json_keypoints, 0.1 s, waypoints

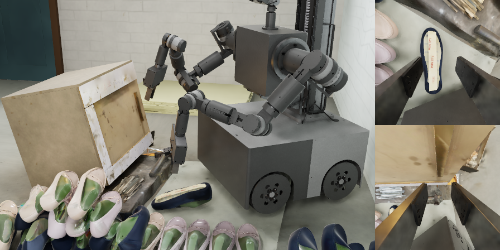R 426 -374 310, 26 -20 -95, -62 -79 -1, 33. L 447 70 135, 7 -25 -96, -23 -94 23, 49. Camera 960 1612 909, -33 -88 -34, -94 35 0
{"right": {"points": [395.1, -350.6, 423.4, 442.5, -353.1, 310.0, 409.3, -395.1, 309.7]}, "left": {"points": [439.6, 100.4, 251.2, 439.5, 37.1, 143.5, 455.5, 102.7, 127.4]}}

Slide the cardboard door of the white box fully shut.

{"done": true}
